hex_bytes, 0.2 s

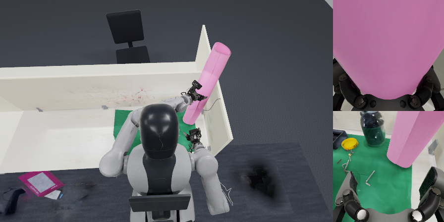R 202 1257 513, -25 24 94, 97 0 25, 120. L 275 1029 735, 76 22 62, 64 -3 -77, 110. Camera 1397, 0 88 48, 100 0 0

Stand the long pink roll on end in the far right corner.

8008008008008008000037FF7FF7FB8008008006B6
